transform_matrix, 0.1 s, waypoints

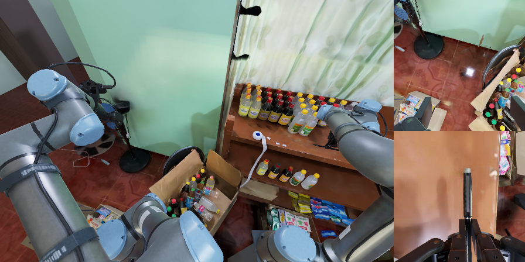R 491 -745 486, 0 0 -100, -96 27 0, 9. L 376 395 746, 48 0 -88, 2 -100 1, 88. Camera -109 41 1237, 68 -1 -74, 1 -100 3
right matrix: -0.273 -0.962 0.002 0.491 -0.962 0.273 0.002 -0.745 -0.002 -0.001 -1.000 0.486; gripper: 0.009
left matrix: 0.879 0.019 0.477 0.376 0.021 -1.000 0.001 0.395 0.477 0.010 -0.879 0.746; gripper: 0.088

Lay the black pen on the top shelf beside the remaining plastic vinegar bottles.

right matrix: -0.286 -0.958 0.003 0.518 -0.958 0.286 -0.001 -0.686 0.000 -0.004 -1.000 0.485; gripper: 0.000
